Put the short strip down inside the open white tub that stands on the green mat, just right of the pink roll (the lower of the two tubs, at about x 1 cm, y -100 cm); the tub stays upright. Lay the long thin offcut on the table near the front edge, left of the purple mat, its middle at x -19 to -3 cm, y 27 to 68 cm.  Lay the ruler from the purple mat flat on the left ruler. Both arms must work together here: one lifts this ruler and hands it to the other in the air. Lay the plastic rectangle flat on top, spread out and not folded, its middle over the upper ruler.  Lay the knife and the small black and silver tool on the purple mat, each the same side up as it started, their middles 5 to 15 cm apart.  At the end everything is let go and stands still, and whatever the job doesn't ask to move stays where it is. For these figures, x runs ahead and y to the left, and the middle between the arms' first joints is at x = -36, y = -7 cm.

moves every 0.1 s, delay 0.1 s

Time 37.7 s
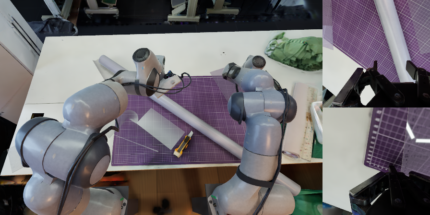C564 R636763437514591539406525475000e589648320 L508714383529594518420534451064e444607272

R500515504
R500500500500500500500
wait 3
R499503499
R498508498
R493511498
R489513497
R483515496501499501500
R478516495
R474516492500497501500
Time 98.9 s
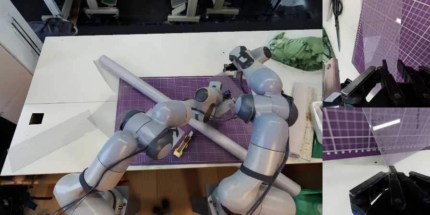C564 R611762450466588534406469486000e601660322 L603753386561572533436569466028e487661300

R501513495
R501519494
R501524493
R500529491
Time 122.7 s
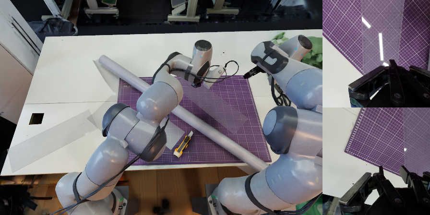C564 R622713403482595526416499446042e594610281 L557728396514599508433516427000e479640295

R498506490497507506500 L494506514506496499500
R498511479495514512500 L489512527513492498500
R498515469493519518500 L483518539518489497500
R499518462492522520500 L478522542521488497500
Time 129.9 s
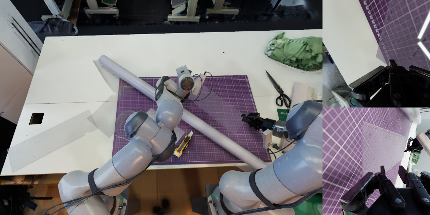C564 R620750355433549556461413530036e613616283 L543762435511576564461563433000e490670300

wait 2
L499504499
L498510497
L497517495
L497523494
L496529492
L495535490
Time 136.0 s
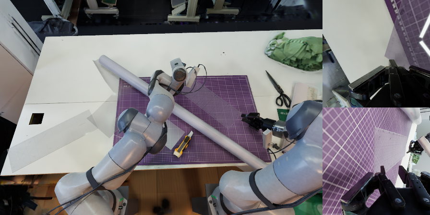C564 R620750355433549555461413531036e613616283 L535761448511575565461563433000e481678308

L504501508
L504501507
L505498507
L506497506
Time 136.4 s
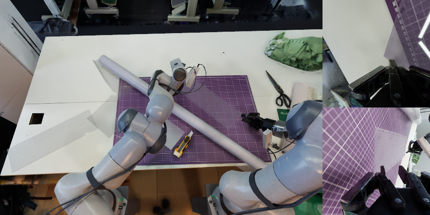C564 R620750355433549555461413531036e613616283 L535763449511576564463563432000e481680309

L507497504
L506497502
L505497500
L504497499
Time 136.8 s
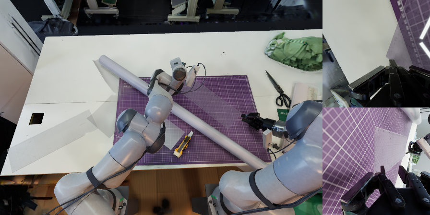C564 R620750355433549555461413531036e613616283 L536763450512575565463564433000e480682310

L502497499
L501497499
L500497500
L500497500
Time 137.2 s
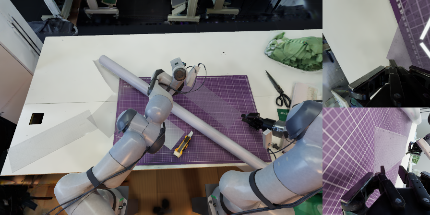C564 R620750355433549555461413531036e613616283 L536762450512575565463564433000e480683310

L500497500
L500497500
L499497500
L499497500
L499498499
L499498499
L499498499
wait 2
L498501499
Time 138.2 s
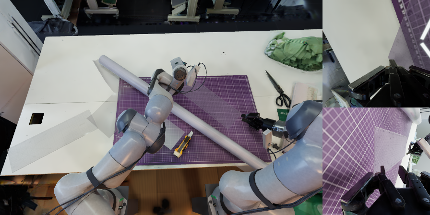C564 R620750355433549555461413531036e613616283 L537761450513575565463564433000e480682310

L498501498
L498501498
L499501499
hold
hold
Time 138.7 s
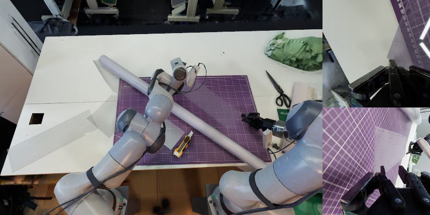C564 R620750355433549555461413531036e613616283 L536762450512575565463564433000e480682310

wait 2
L500503499
L499507498
L499511497
L499513497
L498518495
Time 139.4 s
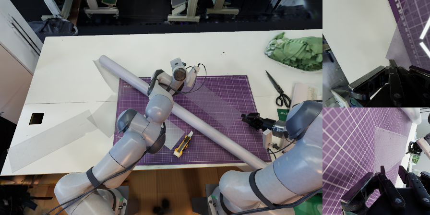C564 R620750355433549555461413531036e613616283 L536763449512575565463564433000e480682309

L497524494
L496529492
L495534490
L495537489
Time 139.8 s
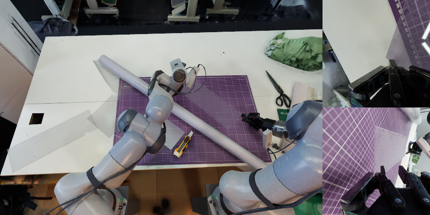C564 R620750355433549555461413531036e613616283 L536763450513573567463566435000e480682309

L494540489497499501500
L494543488496499501500
L494545487496498501500
L493548486496498501500
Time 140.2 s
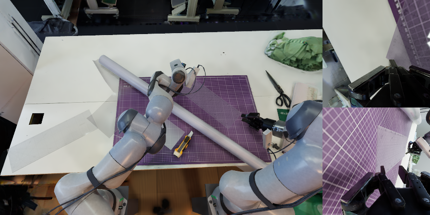C564 R620750355433549555461413531036e613616283 L536763450514573567463567436000e480682309

L493550485496498502500
L492552485495499502500
L492553484495499502500
L492555484494499502500
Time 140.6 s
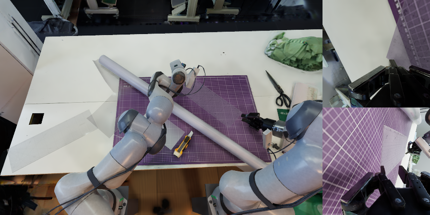C564 R620750355433549555461413531036e613616283 L536763450514572568463568436000e481682309

L491557483494499502500
L491558482494499502500
L491560482494499502500
L491560482494499502500
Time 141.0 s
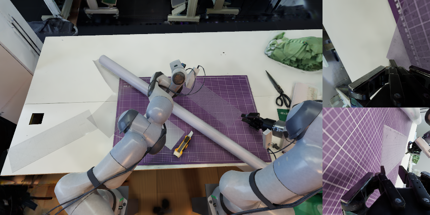C564 R620750355433549555461413531036e613616283 L536763450514571569463568437000e481682309

L491561481493498502500
L490563481493498502500
L490564480493498502500
L490565480493498503500
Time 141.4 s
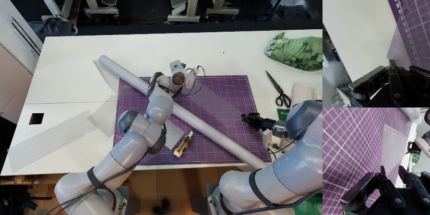C564 R620750355433549555461413531036e613616283 L536763450515571569464569437000e481683309

L490566479493498503500
L489568479492498503500
L489569478492499503500
L489570478492499503500
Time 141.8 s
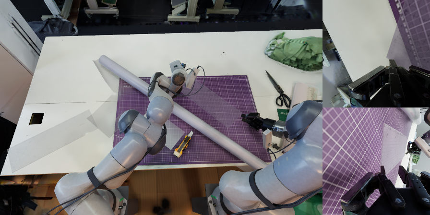C564 R620750355433549555461413531036e613616283 L536763450515570570464569438000e481683309

L489571478492499503500
L488572477492498503500e499524500
L488573477492498503500e499523500
L488574476491498503500
L488575476491498502500e499523499
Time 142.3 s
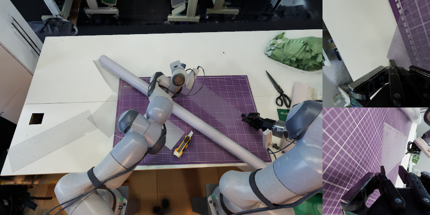C564 R620750355433549555461413531036e613616283 L536763450514569571463570439000e481683309

L488575476491499502500e499523499
L487576476490499502500e499523499
L487576475490498503500e499523499
L487577475490498503500e500522499
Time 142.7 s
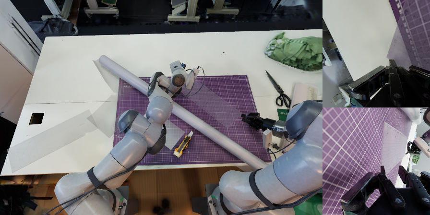C564 R620750355433549555461413531036e613616283 L537763450515569571464570439000e481683309

L487577475490498503500e500522499
R495503498497499502500 L487577475490498503500
R491507496495498504500 L487577475490498503500
R487510494493497506500 L487577475490498503500
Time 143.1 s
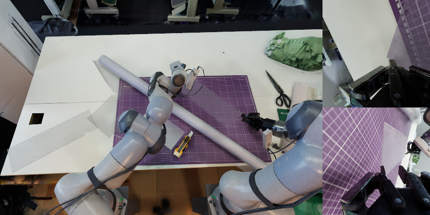C564 R619751355432550554462413532036e612616283 L537763450515569571464570439000e480683309

R486512493492496506500 L487577475490498503500
R490512494494496505500 L487577475490498503500
R493514496496497504500 L487577475490498503500
R495515498497498504500 L487578475490498503500
